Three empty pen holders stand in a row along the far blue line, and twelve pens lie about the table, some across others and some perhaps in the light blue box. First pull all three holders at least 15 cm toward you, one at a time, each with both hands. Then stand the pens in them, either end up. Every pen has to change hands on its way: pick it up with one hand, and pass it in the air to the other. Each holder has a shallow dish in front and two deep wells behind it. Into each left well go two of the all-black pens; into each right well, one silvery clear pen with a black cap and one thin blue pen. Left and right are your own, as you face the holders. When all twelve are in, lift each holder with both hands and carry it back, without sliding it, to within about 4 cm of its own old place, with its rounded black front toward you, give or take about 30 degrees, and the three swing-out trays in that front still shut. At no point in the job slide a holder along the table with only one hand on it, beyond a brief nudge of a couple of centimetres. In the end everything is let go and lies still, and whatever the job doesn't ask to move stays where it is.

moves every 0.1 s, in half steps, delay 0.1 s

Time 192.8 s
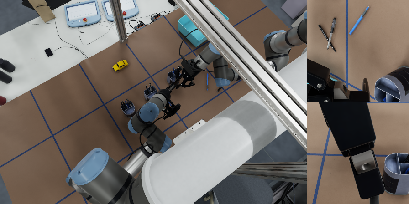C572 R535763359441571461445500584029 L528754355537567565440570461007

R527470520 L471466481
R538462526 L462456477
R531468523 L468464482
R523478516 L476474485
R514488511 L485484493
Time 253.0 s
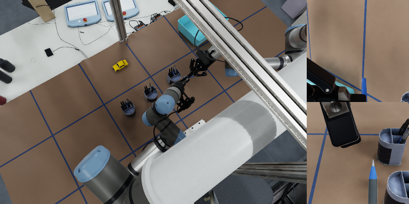C572 R556767375441571461445500584006 L545751363537566565441571461036

hold
R498496493 L502506507
R496490486 L504510514
R493484481 L507516519
R489476475 L509520523
R486474476 L510522526
R486474476 L511522525
R490478481 L509518520
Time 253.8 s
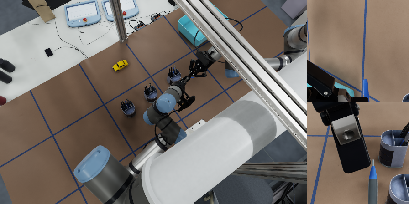C572 R555765373441571461445500584006 L547753365537567565441571461036

R493484486 L506514515
R495488491 L502508510
R497492495 L499504507500500500464
R498494496 L499502504500500500464
R500496497 L499502504500500500464
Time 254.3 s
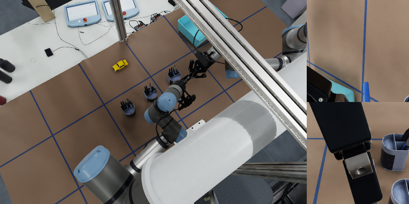C572 R554763371441571461445500584006 L548755367537567565441571461036

hold
L500500503500500500473
L499500502500500500490
R500500500500500500526 L500500500500500500494
R501500498500500500526 L500498500500500500494
